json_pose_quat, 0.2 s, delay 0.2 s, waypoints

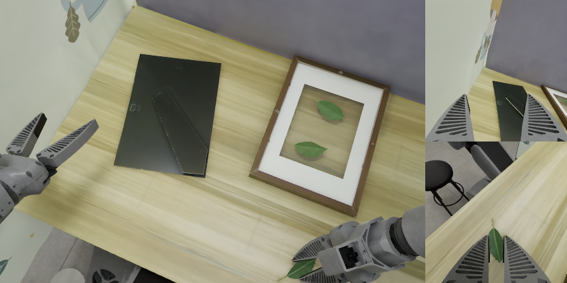R 295 -270 25, -30 36 -88, 76 65 0, 29. L 352 261 156, 92 0 -39, 13 -94 32, 119. Camera 190 -117 831, 33 14 -93, 40 -92 0
{"right": {"position": [0.295, -0.270, 0.025], "rotation": [0.219, -0.404, -0.882, -0.103], "gripper": 0.029}, "left": {"position": [0.352, 0.261, 0.156], "rotation": [0.096, 0.820, 0.145, 0.544], "gripper": 0.119}}

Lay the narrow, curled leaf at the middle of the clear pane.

{"right": {"position": [0.295, -0.270, 0.040], "rotation": [0.218, -0.407, -0.881, -0.104], "gripper": 0.025}}
